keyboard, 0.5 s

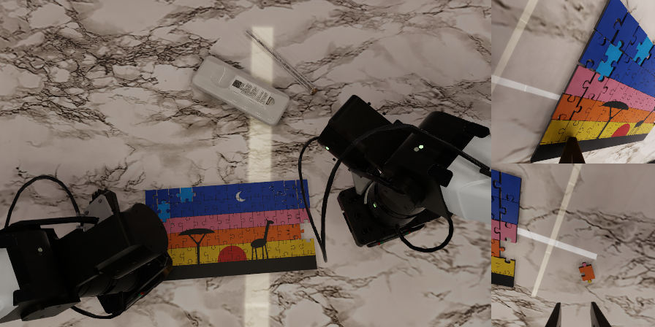R 173 801 192, -2 100 -1, 94 2 34, 24. L -88 843 148, 44 88 20, 72 -47 51, 0. Camera 859, 2 95 32, 100 -2 0

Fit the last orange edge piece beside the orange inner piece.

R> d6 f14 w5 q6 j1
